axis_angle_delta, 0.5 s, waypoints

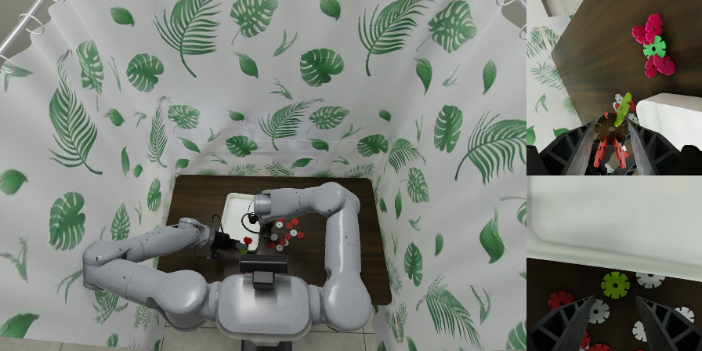R 375 6 42, 1 0 -100, 100 3 1, 37. L 274 93 116, 1 -81 -59, 33 56 -76, 31. Camera -122 -12 1320, 52 3 -85, 3 -100 -1

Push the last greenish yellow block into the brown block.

right position: 0.0 0.0 -0.8; rotation: -0.52 0.52 0.68 0.3; gripper: 3.7
left position: 0.0 0.0 0.0; gripper: 2.4
